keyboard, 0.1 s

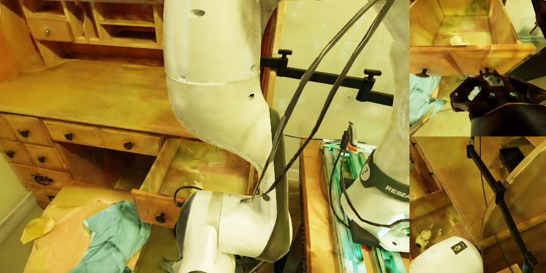R 48 623 371, 16 70 70, 97 0 -22, 33. Camera 509, 0 61 79, 100 0 0

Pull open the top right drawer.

> x33
